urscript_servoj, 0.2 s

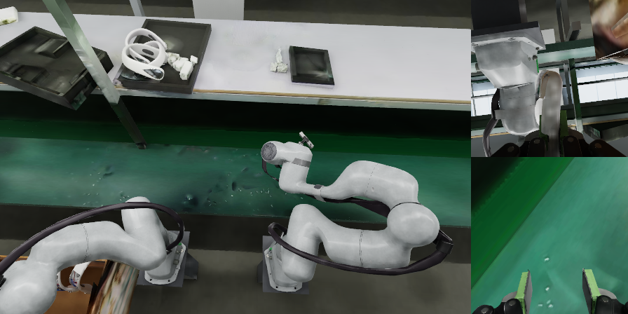R joints -104 54 112 -161 -95 99 123, 419 -328 177, 38 -52 -76, -81 -59 0, 54. L joints 119 47 57 -110 -29 62 24, -302 384 147, 93 2 -37, 2 100 9, 12. Camera -171 -46 1211, 49 2 -87, 5 -100 1
servoj([-1.8070, 0.9398, 1.9486, -2.8038, -1.6567, 1.7237, 2.1504]) # right
rq_move(97) # right
servoj([2.0704, 0.8212, 0.9869, -1.9231, -0.5069, 1.0793, 0.4271]) # left
rq_move(221) # left

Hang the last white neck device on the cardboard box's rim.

servoj([2.0834, 0.8577, 0.9613, -1.9081, -0.5301, 1.0972, 0.4318]) # left
rq_move(254) # left
